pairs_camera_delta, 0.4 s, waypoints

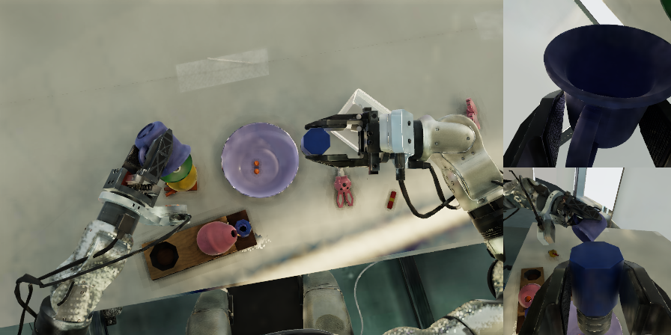R 79 -32 600, -100 1 4, -1 -100 6, 33. L -130 -37 644, 33 -88 34, -65 5 76, 47. Camera 822, 0 -22 -98

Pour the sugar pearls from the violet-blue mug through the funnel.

R: position x=+0 y=+0 z=+0 rotation rx=+0.4 ry=+0.3 rz=+0.3 grip=-33 | L: position x=-16 y=-13 z=+5 rotation rx=-13.9 ry=+14.1 rz=-2.9 grip=-44
